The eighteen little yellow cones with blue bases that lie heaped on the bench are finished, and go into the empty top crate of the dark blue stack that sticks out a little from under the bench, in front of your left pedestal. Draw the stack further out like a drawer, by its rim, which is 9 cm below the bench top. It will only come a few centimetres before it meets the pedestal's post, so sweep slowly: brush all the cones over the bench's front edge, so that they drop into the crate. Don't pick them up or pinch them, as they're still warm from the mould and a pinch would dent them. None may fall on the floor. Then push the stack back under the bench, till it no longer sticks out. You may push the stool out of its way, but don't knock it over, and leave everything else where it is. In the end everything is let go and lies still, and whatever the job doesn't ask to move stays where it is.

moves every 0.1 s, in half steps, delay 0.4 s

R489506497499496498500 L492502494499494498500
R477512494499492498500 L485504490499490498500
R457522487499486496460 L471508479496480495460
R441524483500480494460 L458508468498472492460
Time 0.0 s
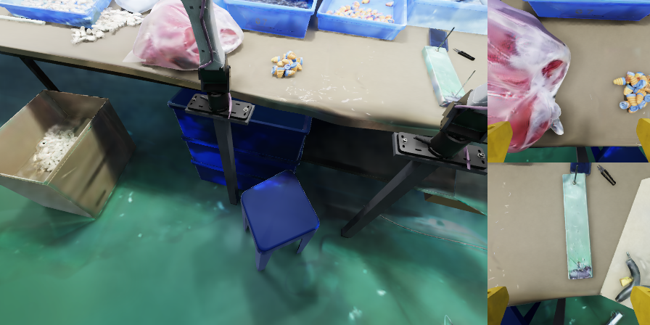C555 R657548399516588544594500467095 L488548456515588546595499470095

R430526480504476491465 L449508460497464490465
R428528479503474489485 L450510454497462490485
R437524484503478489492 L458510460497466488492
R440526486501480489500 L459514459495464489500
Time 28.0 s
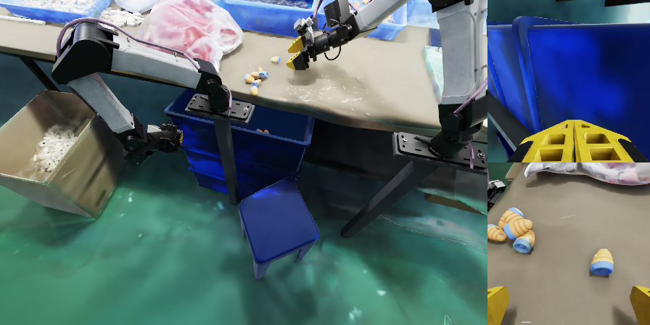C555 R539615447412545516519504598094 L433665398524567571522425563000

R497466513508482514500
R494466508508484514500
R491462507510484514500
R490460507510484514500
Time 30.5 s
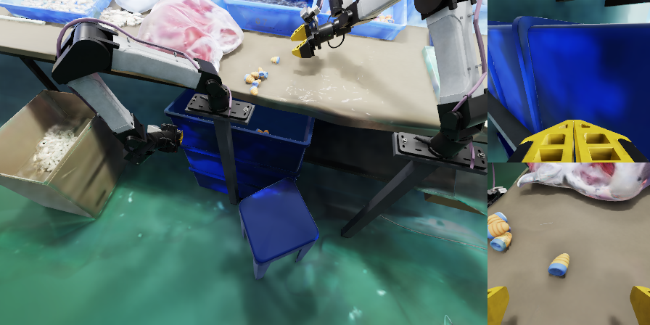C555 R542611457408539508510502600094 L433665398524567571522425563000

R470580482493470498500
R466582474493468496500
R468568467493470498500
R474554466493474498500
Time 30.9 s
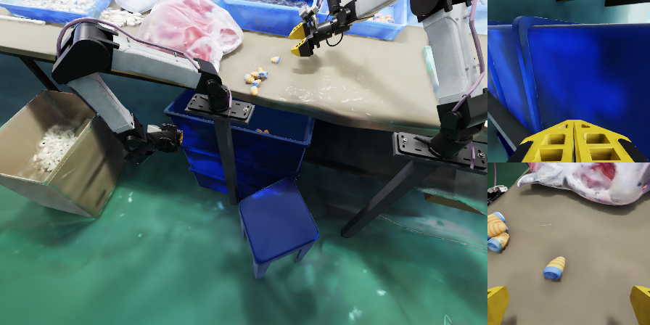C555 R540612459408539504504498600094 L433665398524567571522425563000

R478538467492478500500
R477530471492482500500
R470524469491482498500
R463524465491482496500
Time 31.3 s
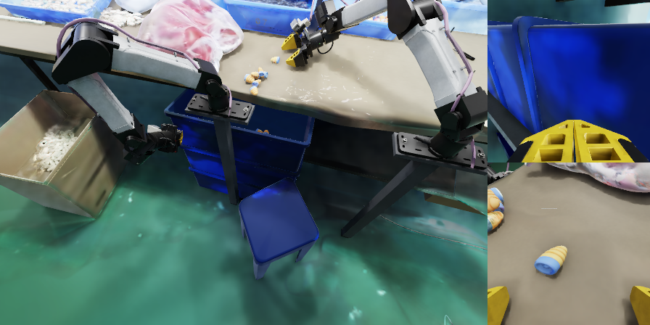C555 R535623459409540492491499600094 L433665398524567571522425563000

R455524459491480496500
R453526453489480497500
R455526450486482496500
R460528447486484496500
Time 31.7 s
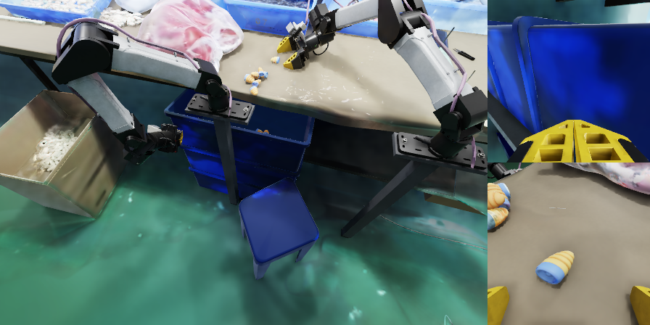C555 R531623458409539485483497598094 L433665398524567571522425563000

R465514443486488494500
R467500443486490494500
R468500445488492495500
R467498451494494493500
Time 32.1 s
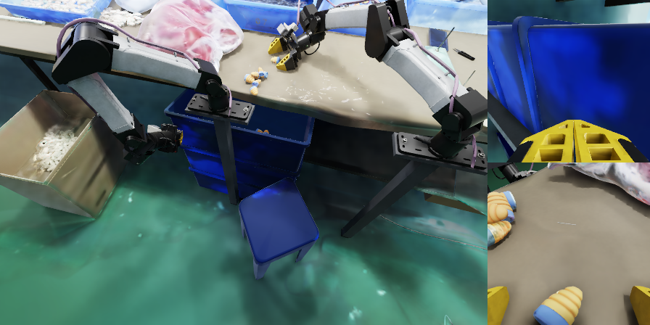C555 R523623454411539478474496596094 L433665398524567571522425563000

R464496454498496494500
R463496456498496494500
R463496458498498492500
R462496461498498492500
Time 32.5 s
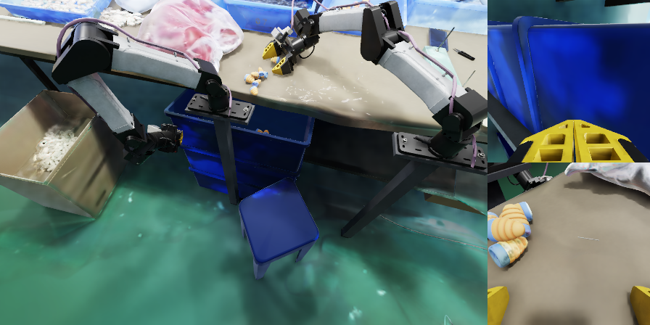C555 R518624447412537471469500595094 L433665398524567571522425563000

R463496458498500492500
R465496458498500492500
R467496457498500492500
R466496460498498494500
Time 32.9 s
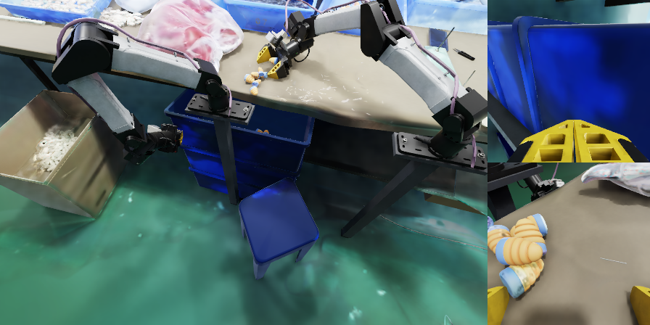C555 R513624441413537467465500594094 L433665398524567571522425563000

R470498459498498494500
R473496456498496492500
R476498453498494492500
R478498450498494492500
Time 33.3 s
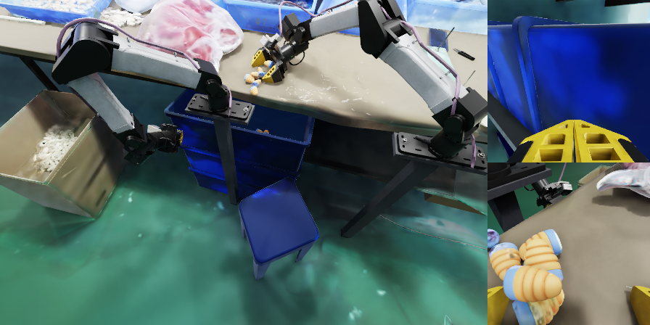C555 R508624435414537465462500593094 L433665398524567571522425563000

R482498445498492492500
R486498444498490492500
R488498443498488492500
R491496440498488492500
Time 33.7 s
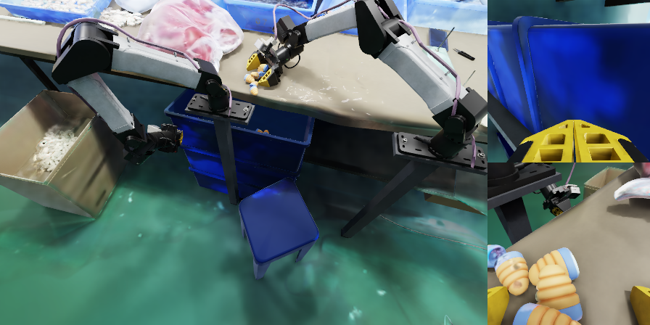C555 R504624429415537462459500591094 L433665398524567571522425563000

R497498437498486492500
R498498434498486492500
R502498433498486494500
R506496434498486494500
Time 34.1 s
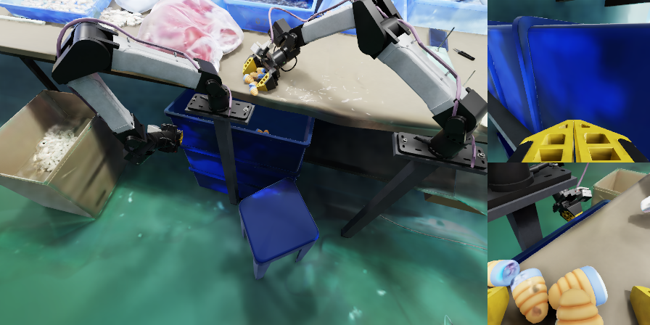C555 R501624423418537457454500589094 L433665398524567571522425563000

R511498435498488494500
R513498436498488494500
R515498435498490494500
R515496435498490494500
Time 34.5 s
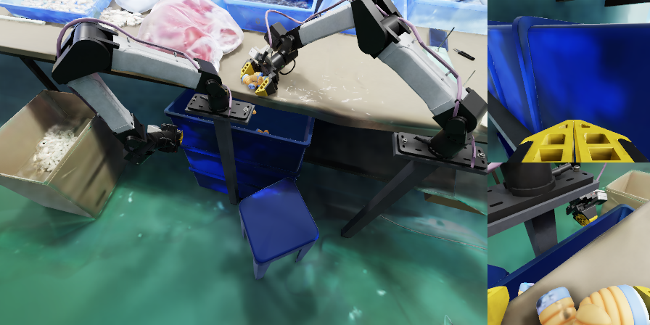C555 R500624415421537452448500585094 L433665398524567571522425563000

R517498435498492494500
R517498437500492494500
R518498439500498494500
R517498441500502494500
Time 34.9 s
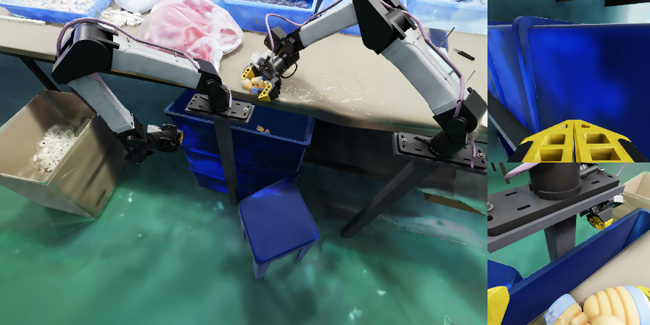C555 R502624407424537447443500582094 L433665398524567571522425563000

R513498442500512494500
R506498448500518494500
R501496452501526496500
R494496458501532496500
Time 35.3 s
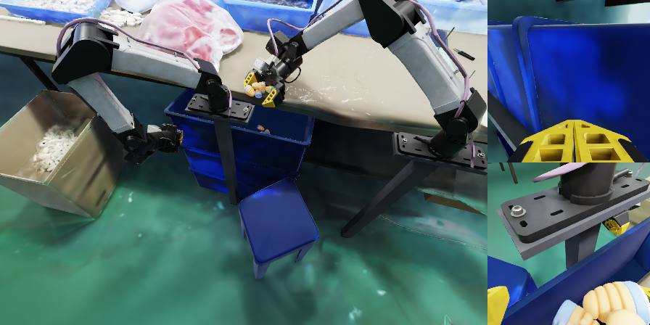C555 R505624398425537445441500581094 L433665398524567571522425563000

R494490462501540496500
R493486469499544496500
R498474478501548496500
R503462489501552498500
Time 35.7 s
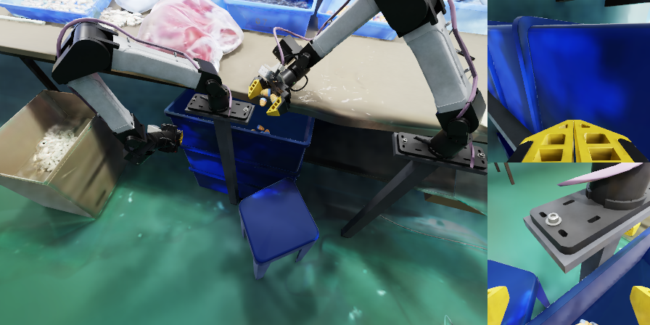C555 R508624389422538451447500585094 L433665398524567571522425563000

R509452502507554496461
R510440514512554497461
R512440528519554495480
R517450532524554491500
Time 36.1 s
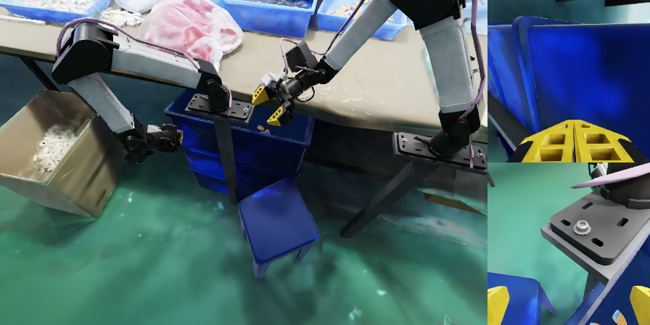C555 R510624381416541464462503593094 L433665398524567571522425563000

R523470537527554486500
R529486537528552480500
R534496538528552475500
R540500539528554473500
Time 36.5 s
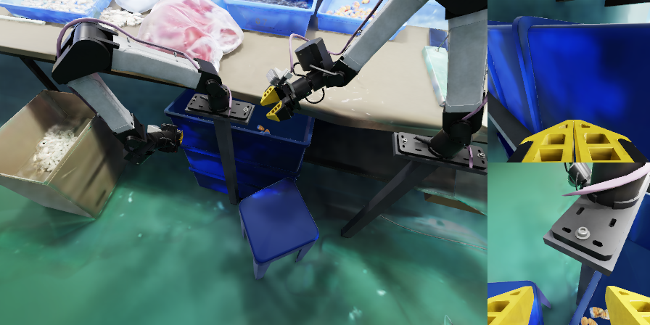C555 R512617381413547486483498599056 L433665398524567571522425563000

R543502536526552474500
R543502534525548476500
R540500532521542479500
R538496531520538484500
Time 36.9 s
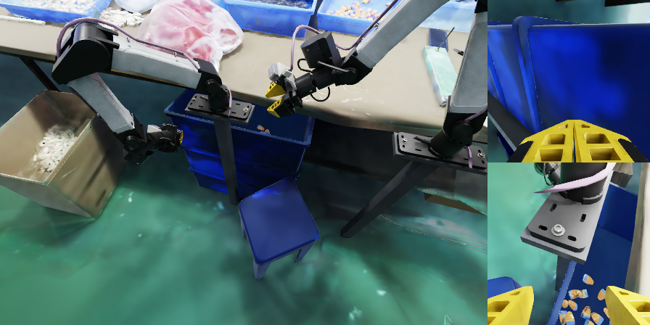C555 R515615384418556511503485599056 L433665398524567571522425563000

R537492527518536484500
R531488522516530489500
R528486519514526492500
R524482518515526494500
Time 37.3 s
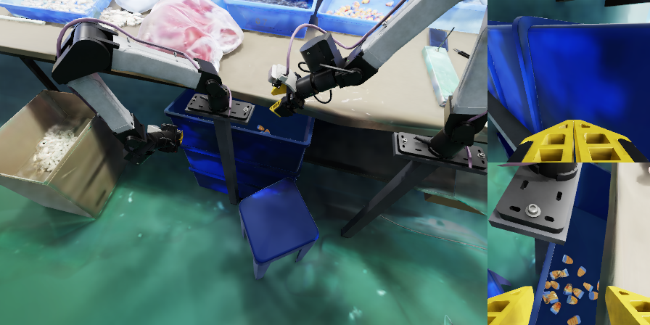C555 R519617387428563530516473595056 L433665398524567571522425563000

R518482514512520497500
R513480511509516502500
R509478510507512504500
R505476511506510507500
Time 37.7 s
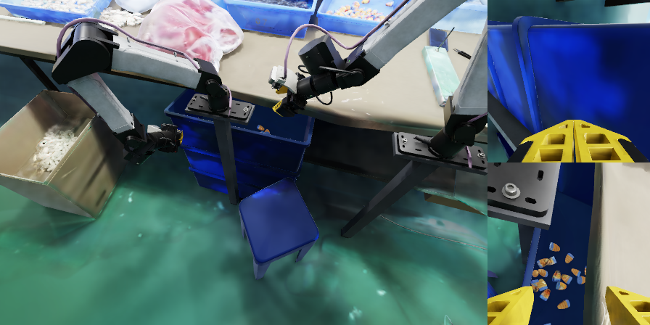C555 R522617389436566540523466591056 L433665398524567571522425563000

R504476507506508507500
R504476507504508507500
R504480505504506505500
R504490501503504503500
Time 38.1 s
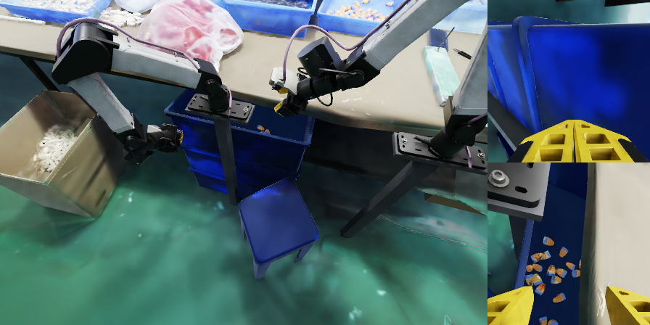C555 R523618389439566543525464590056 L433665398524567571522425563000

hold
R502504499
hold
R497496503
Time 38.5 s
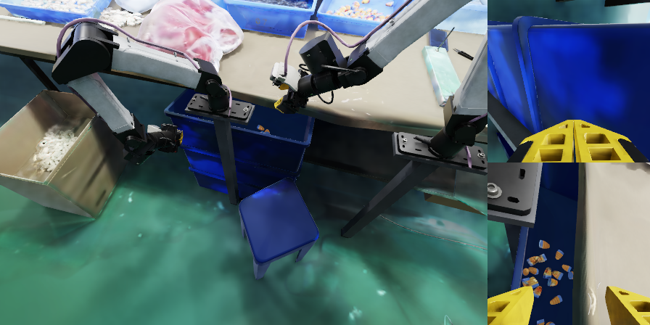C555 R523614390439564547529463588056 L433665398524567571522425563000

hold
hold
hold
R499508488501502498500
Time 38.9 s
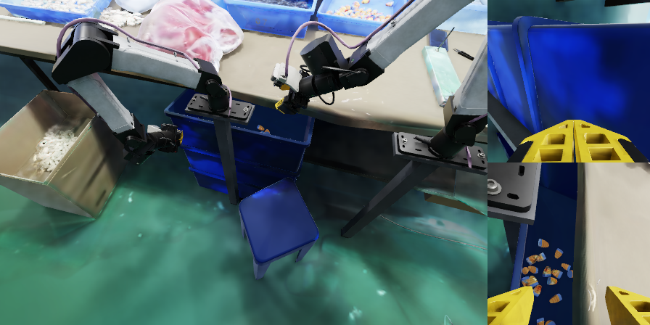C555 R524615390439564547529463588056 L433665398524567571522425563000

R497514476504502493500
R495528454509504487460
R499542438512506482460
R504560432514512477464
R513576436517516470484
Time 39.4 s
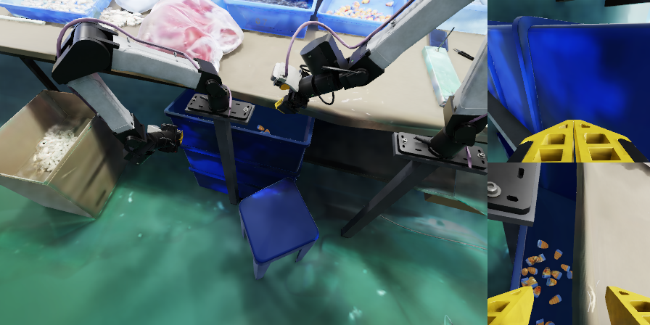C555 R523615389439563548529462588056 L433665398524567571522425563000

R519574451517518472500
R519572464519520472500
R514570469522522473500
R510560476520520476500
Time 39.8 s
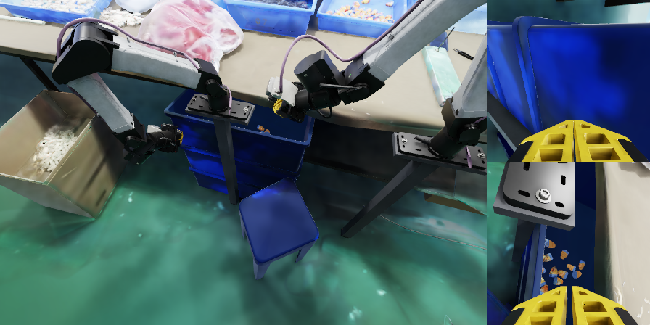C555 R520619376443564552526454585000 L433665398524567571522425563000

R519572478522520473500
R525580485523522471500
R524574491522520473500
R530582496520518474500
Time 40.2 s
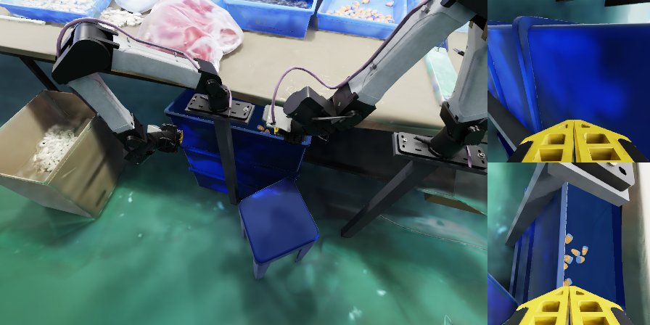C555 R520630367453565560524444579000 L433665398524567571522425563000

R532584501520518474500
R529574506519516478500
R529582508517512479500
R533584514515510481500
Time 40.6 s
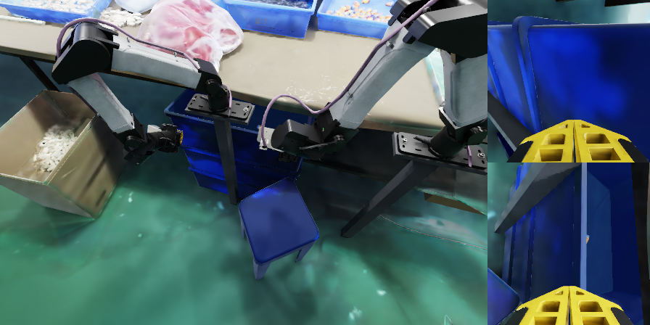C555 R521640363464564568524436573000 L433665398524567571522425563000

R527574513514508484500
R527574522511506487500 L502500506
R525570528510504491500 L503502512
R522564540509504493500 L506506521
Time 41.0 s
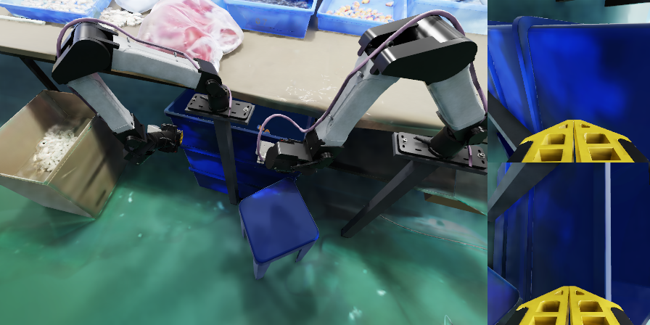C555 R522652364472562573523430568000 L433665398524567571522425563000

R526562547508504492500 L506508529
R526544555506502492500 L510510543
R524530556506500492500 L510512551
R528524554504498493500 L509512554
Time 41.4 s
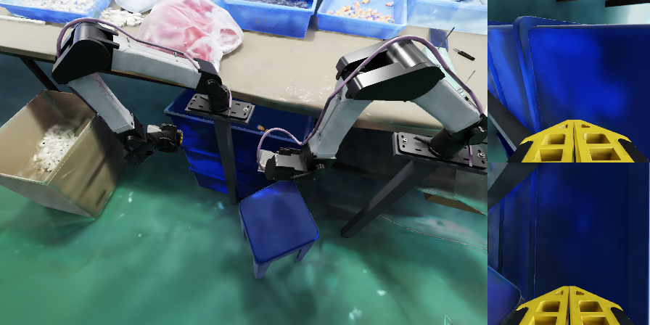C555 R525662365475561575522428566000 L433666398524567570521426564000

R533526551503498489500 L507510554503494503500
R536530548501496487500 L505508555503494503500
R539530549503496487500 L504506557504492505500
R547528562502500485500 L507502562505494503500
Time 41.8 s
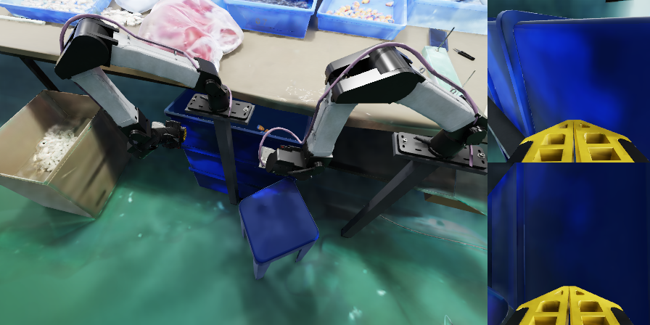C555 R526665374475559577525427564000 L437667405527567569522426563000

R553528570504504484500 L515494568508494500500
R559526575505504482500 L517492568508494500500
R560526572505504482500 L515490567508492500500
R559526570505504482500 L510490566509492502500
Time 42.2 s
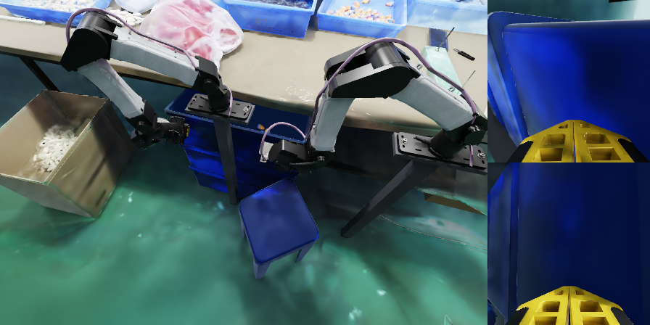C555 R526665379471560575524429566000 L438669411525570567524428566000

R557526569505504482500 L504490567509492502500
R553524564504504484500 L500488565509494504500
R552524558504504484500 L496488559511494503500
R550524550504506484500 L494488552511494503500
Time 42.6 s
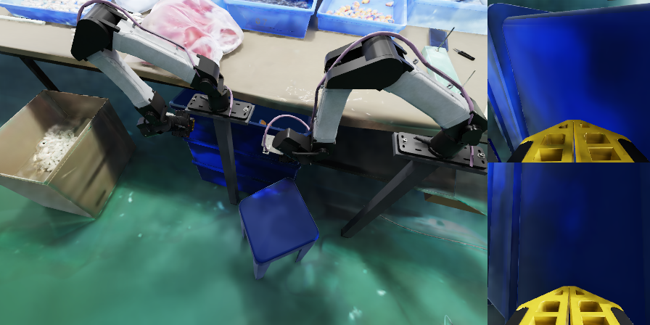C555 R529666388471560575524429566000 L443669420526570567522428566000

R546524537504506486500 L488488539512494505500
R545524533504506486500 L489490534512494505500
R545524533503506487500 L491490534512496505500
R545524535503508487500 L496490537512498505500
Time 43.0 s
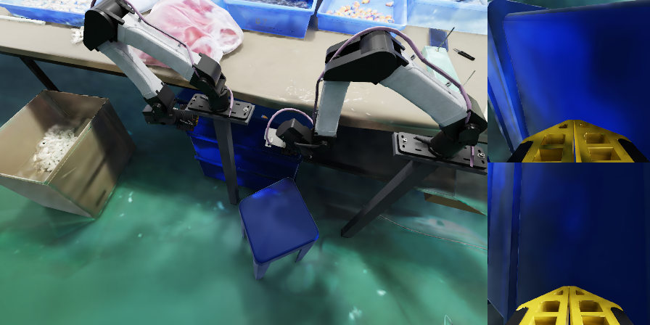C555 R531666395472560575523428566000 L445669427526570567521429567000

R548524536503508487500 L498490536512500505500
R550524536502508485500 L500490535511500503500
R550524536502508485500 L499490534511500503500
R548524530502508485500 L499492527509500504500
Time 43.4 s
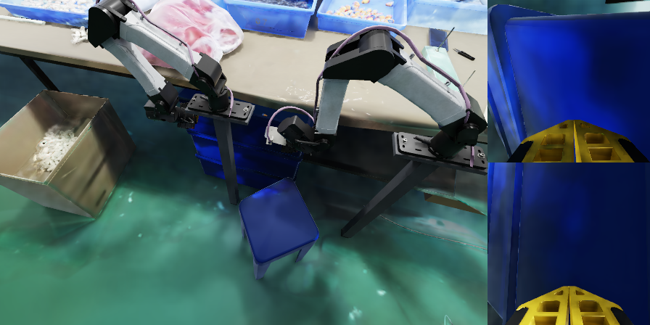C555 R531666397471560575522428566000 L445669430524570567520429567000

R546524524503510487500 L498492523509500504500
R545524520503510487500 L497492518509500504500
R545524519503510487500 L496492516509500504500
R545524519503510487500 L498492515509502504500
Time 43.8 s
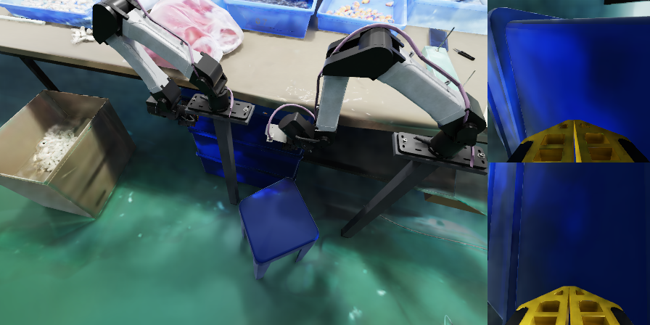C555 R532666399470560575522428566000 L445669432524570567521428567000

R545524519503510487500 L498492515509502504500
R544524517503508487500 L498492515509502504500
R539520514503508487500 L497492513509502502500
R532516510503506489500 L496494509507500502500
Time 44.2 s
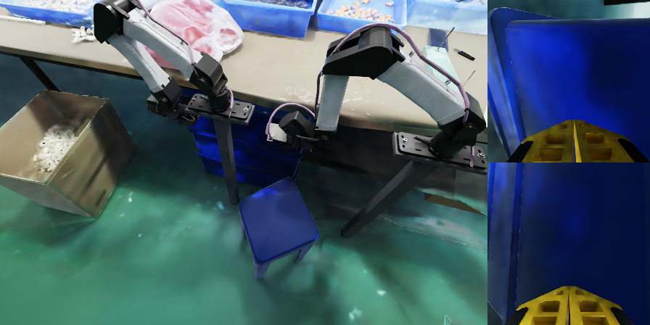C555 R532666400470560575522428566000 L445669433524570568520428567000

R523510506502506491500 L495496505
R516504504502504493500 L497496503
R509502502
R506502500
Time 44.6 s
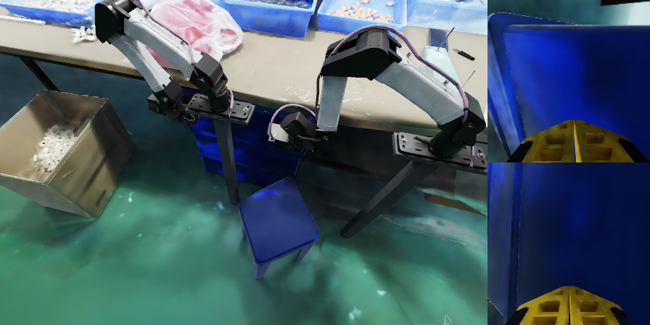C555 R536668401474560576521427565000 L446668434524568569520427565000

R504500501
hold
hold
hold
